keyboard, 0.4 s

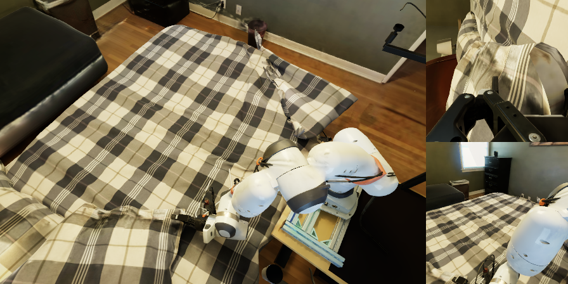R -177 1108 231, -95 24 21, 24 97 -1, 61. Camera 1203, 0 86 51, 100 0 0

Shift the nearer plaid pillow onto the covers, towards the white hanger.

> x36
